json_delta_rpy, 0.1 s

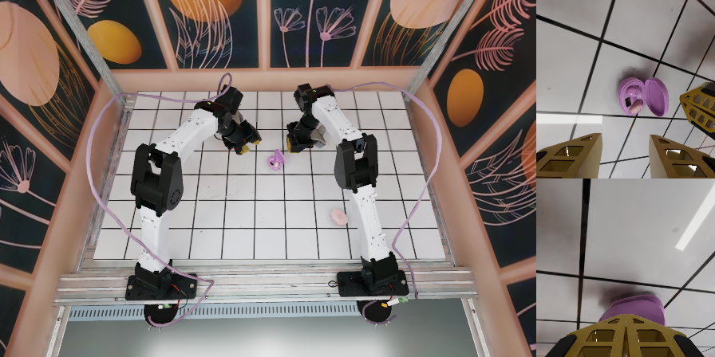R 445 -90 58, -13 36 -92, -97 -25 4, 0. L 425 45 117, 15 -48 -87, 32 -80 50, 27. Camera -164 1 953, 48 -1 -88, -2 -100 0

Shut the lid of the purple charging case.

{"right": {"position": {"x": -1.3, "y": 1.6, "z": 0.3}}, "left": {"position": {"x": 0.4, "y": 8.5, "z": 2.0}, "rotation": {"roll": -0.1, "pitch": 0.0, "yaw": -0.1}, "grip": 0.28}}
